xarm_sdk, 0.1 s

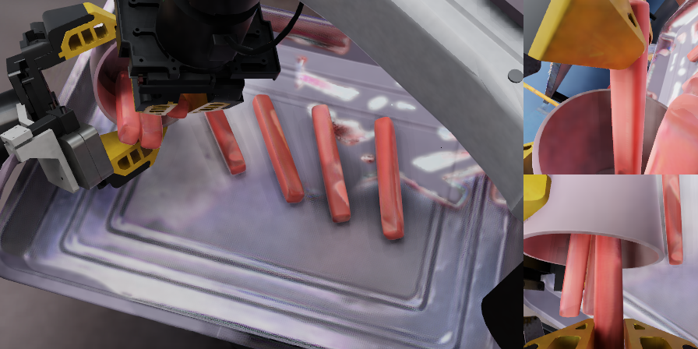R 313 102 395, 5 34 -94, 22 -92 -32, 14. L 354 144 362, 43 -90 -1, -48 -22 -85, 84. Camera -2 0 845, 48 7 -87, 3 -100 -6
right.set_servo_cartesian([313.5, 101.7, 394.6, -161.4, -7.0, 11.3])
right.set_gripper_position(130)
left.set_servo_cartesian([353.7, 143.8, 362.2, -90.7, -31.7, -153.9])
left.set_gripper_position(756)

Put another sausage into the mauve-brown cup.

right.set_servo_cartesian([320.0, 99.5, 393.5, -161.1, -7.8, 11.2])
right.set_gripper_position(121)
left.set_servo_cartesian([353.7, 143.8, 362.2, -90.7, -31.8, -153.9])
left.set_gripper_position(662)
